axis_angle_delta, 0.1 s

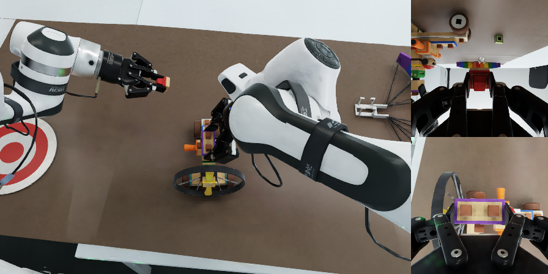R 347 42 195, -7 50 -86, 99 13 0, 64. L 528 186 176, 10 -87 -49, 99 11 1, 31. Camera -7 8 859, 49 6 -87, 10 -99 -1

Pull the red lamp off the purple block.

right position: -0.2 -0.2 -1.0; rotation: 0.47 0.11 0.88 0.4; gripper: 2.4
left position: 0.0 0.0 0.0; rotation: 0.93 0.32 0.20 0.1; gripper: 0.1
